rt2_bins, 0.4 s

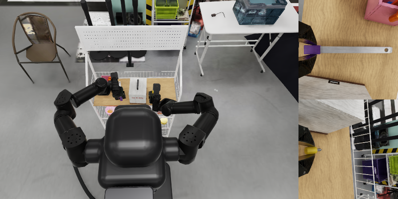R 558 -121 70, 78 4 -62, -1 -100 -8, 13. L 514 130 55, 19 -4 -98, 14 -99 7, 17. Camera -196 -49 1268, 50 -3 -87, -3 -100 2

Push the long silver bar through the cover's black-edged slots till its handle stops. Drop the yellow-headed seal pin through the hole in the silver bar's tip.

0 119 125 141 161 154 93 255 131 145 131 129 128 74 255
